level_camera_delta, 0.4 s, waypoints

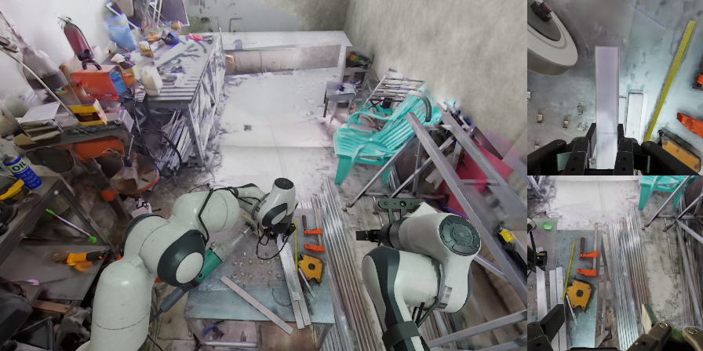R 329 693 421, 1 85 52, 100 0 -3, 88. L 50 1008 598, -1 100 -4, 97 2 23, 27. Camera 1107, -1 71 70, 100 2 0

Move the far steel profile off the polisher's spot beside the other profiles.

R500500500 L520545498504507498474
